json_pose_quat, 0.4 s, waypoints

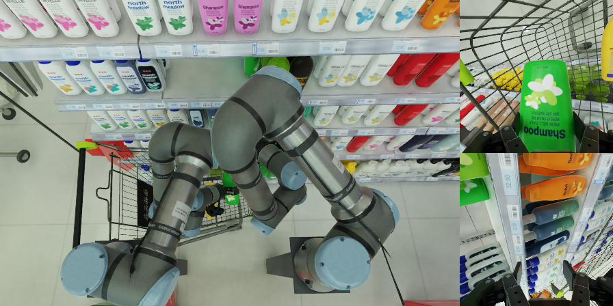R 463 -80 -18, 73 51 -46, -52 -3 -85, 65. L 351 -43 -403, 37 -49 -79, 25 87 -42, 75. Camera -4 -48 948, 37 1 -93, -2 -100 -1
{"right": {"position": [0.463, -0.080, -0.018], "rotation": [0.489, -0.696, 0.495, -0.175], "gripper": 0.065}, "left": {"position": [0.351, -0.043, -0.403], "rotation": [0.217, 0.076, 0.943, -0.241], "gripper": 0.075}}

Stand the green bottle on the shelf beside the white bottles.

{"right": {"position": [0.465, -0.059, -0.053], "rotation": [0.591, -0.545, 0.595, -0.014]}, "left": {"position": [0.376, -0.035, -0.368], "rotation": [0.304, 0.103, 0.914, -0.249], "gripper": 0.035}}
